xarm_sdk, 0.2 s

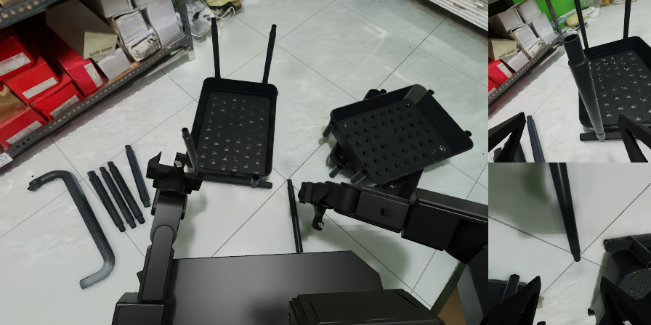R 377 -186 150, 25 12 -96, 20 96 18, 64. L 452 228 313, 94 -1 -34, -13 -94 -31, 99. Camera 131 85 951, 43 -6 -90, -6 -100 4
right.set_servo_cartesian([377.2, -185.7, 149.6, 169.6, 12.7, 165.9])
right.set_gripper_position(545)
left.set_servo_cartesian([451.9, 228.1, 313.3, -137.3, -62.5, -46.9])
left.set_gripper_position(844)

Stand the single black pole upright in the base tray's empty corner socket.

right.set_servo_cartesian([367.7, -169.6, 127.6, 176.5, 12.2, 175.1])
right.set_gripper_position(542)
left.set_servo_cartesian([452.9, 228.1, 315.3, -137.3, -62.5, -47.0])
left.set_gripper_position(843)
